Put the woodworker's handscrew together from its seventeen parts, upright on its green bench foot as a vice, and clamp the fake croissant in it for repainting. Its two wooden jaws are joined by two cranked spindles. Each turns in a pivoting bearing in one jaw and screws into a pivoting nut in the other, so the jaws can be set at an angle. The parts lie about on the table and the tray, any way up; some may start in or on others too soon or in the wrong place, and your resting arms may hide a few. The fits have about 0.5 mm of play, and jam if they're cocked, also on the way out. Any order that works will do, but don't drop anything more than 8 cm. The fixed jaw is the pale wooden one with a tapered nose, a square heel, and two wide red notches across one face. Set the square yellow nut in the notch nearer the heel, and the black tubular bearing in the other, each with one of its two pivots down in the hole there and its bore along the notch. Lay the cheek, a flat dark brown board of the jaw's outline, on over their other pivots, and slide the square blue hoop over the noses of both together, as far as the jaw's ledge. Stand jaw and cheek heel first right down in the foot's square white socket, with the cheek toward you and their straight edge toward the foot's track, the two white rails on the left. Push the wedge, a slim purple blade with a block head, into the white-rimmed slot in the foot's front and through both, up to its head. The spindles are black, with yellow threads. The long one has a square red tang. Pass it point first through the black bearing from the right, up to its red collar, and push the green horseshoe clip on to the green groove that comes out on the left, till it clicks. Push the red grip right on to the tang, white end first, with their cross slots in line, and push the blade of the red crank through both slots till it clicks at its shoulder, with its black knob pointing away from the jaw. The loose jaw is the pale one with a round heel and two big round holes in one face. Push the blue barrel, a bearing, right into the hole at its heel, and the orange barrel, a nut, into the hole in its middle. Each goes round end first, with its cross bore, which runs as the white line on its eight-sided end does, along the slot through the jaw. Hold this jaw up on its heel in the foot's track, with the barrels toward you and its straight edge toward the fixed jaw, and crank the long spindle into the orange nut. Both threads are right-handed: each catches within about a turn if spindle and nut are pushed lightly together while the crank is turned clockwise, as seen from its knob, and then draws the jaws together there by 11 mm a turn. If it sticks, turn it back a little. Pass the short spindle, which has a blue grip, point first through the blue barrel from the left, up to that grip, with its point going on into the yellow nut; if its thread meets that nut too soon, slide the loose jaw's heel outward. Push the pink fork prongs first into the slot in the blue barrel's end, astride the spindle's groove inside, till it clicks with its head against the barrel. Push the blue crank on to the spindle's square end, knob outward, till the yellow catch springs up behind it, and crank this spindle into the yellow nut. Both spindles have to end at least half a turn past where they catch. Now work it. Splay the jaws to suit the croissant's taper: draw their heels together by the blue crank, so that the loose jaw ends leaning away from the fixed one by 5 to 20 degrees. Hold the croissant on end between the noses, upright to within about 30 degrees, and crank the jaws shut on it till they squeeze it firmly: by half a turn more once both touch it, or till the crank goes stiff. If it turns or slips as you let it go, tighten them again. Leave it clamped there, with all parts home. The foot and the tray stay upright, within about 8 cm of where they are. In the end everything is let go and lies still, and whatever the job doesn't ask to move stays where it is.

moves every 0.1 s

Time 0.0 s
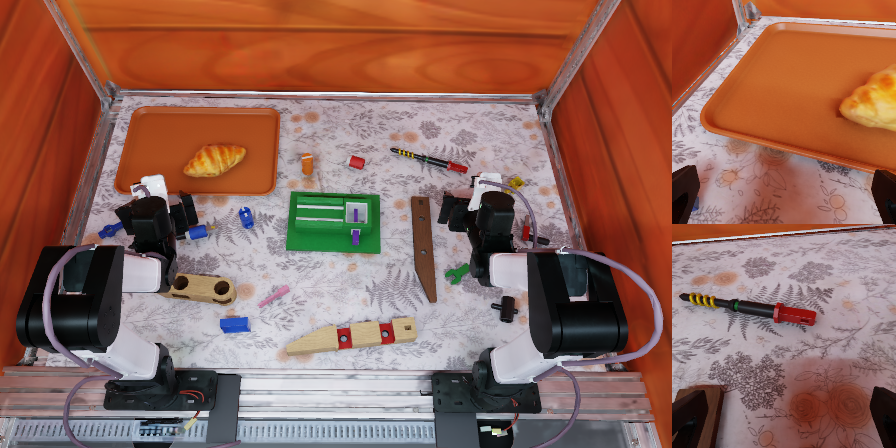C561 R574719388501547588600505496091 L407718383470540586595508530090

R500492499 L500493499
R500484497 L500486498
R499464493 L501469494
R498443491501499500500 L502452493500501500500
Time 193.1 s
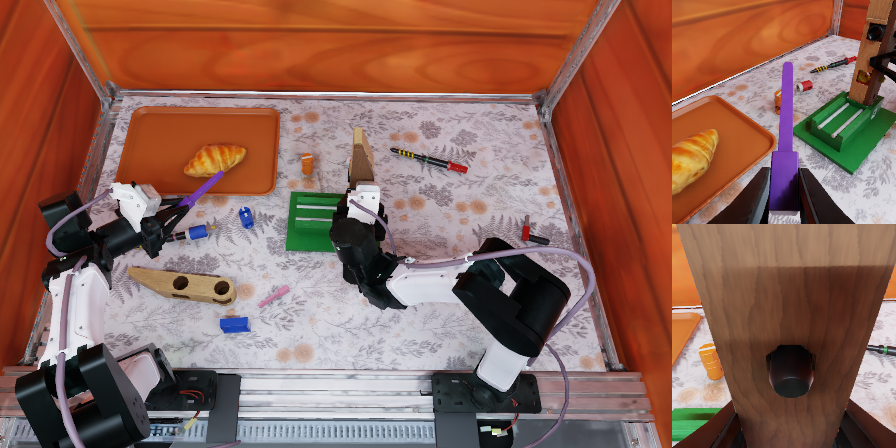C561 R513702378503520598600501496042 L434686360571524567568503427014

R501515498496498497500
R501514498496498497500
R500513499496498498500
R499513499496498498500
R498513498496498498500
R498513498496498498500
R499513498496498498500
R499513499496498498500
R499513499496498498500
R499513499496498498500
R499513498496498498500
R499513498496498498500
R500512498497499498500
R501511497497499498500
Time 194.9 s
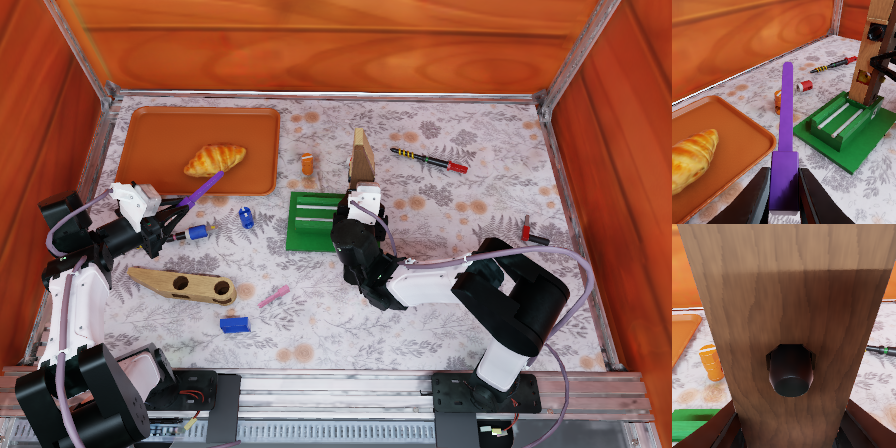C561 R513702378503520598600502497042 L434686360571524567568503427014

R504512496497501496500
R503512497497501496500
R502511497497500497500
R501511498497499497500
R501511498497499497500
R502511498498500497500
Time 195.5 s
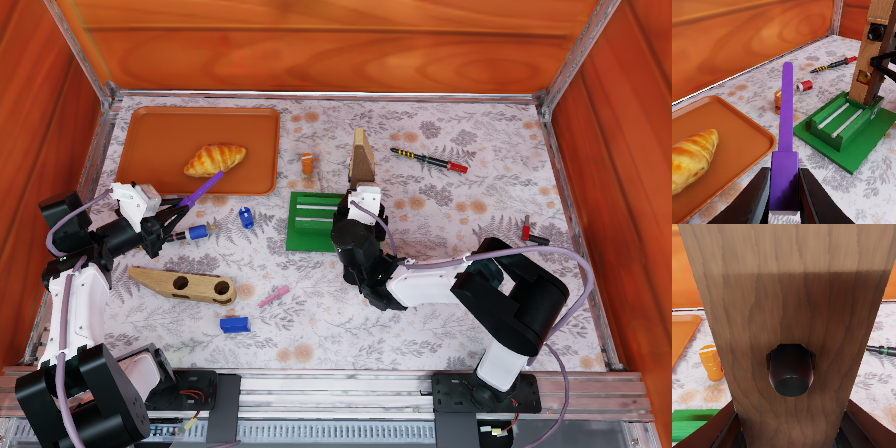C561 R513702378503519598600502496042 L434686360571524567568503427014

R503511499498500497500
R503511499498500497500
R503511499497500498500
R502511499497500498500
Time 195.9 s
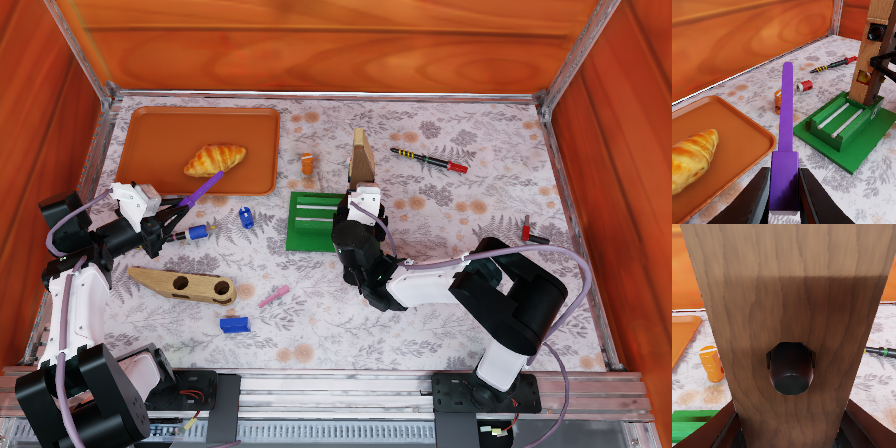C561 R513702378503518598600502497042 L434686360571524567568503427014

R502511499497500498500
R502511499497500498500
R502511499497500498500
R502511498497500498500
R502511498497500498500
R502511499497500498500
R502508499497500498500
R500501500498500499500
R499498501499500499500
R500498501
R500498501
R500498501
R500498501
R500498501
R499498501
R499498500
hold
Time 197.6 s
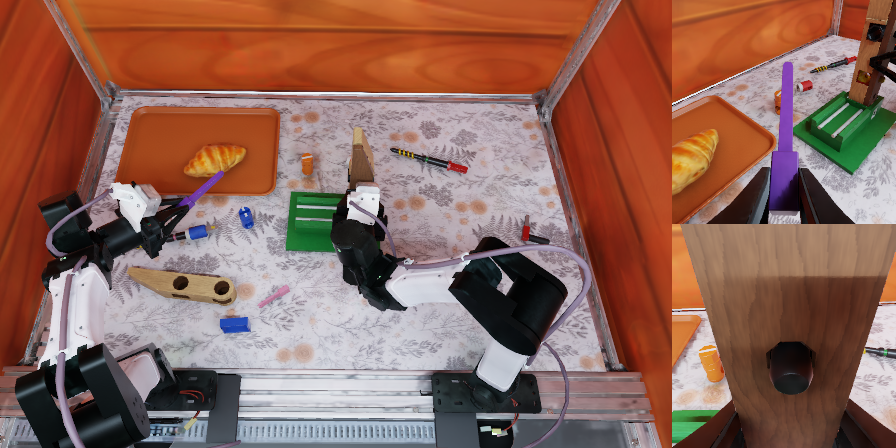C561 R513702378503519598600501497042 L434686360571524567568503427014

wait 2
R500500500
R500501500
R500503500
R501505500
R500506500
R500508500
R500509500
R500511500
R500512500
